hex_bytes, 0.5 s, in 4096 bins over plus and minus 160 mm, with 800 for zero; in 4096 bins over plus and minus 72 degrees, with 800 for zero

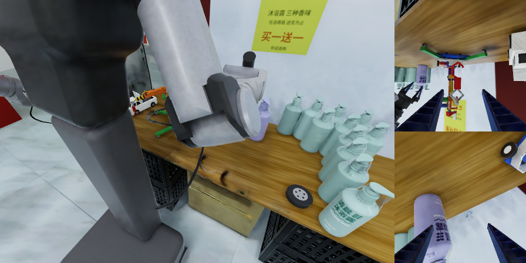R 192 429 634, 15 85 51, -66 -30 69, 83. L -385 447 700, 76 54 35, -43 3 90, 59. Camera 585, 1 64 77, 100 -1 0

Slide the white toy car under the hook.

54650797D98464F70E0167E78028078038018096C5
